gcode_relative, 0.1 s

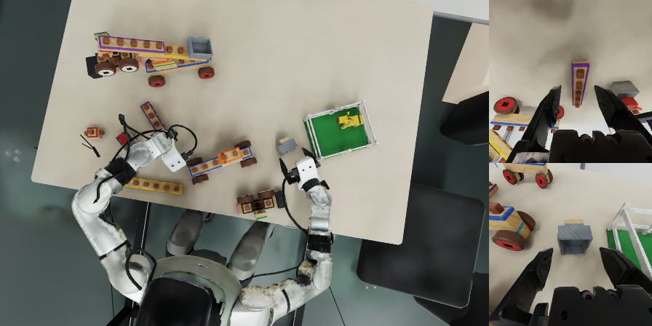R 386 -173 53, 67 55 -49, 64 -77 0, 71. L 339 211 59, 20 19 -96, -71 70 -1, 51. Camera 268 -50 935, 7 1 -100, 25 -97 0

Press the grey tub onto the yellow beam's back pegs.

T1 G91 G1 X0.0 Y0.0 Z0.0 A0.0 B0.0 C0.0 S72.0
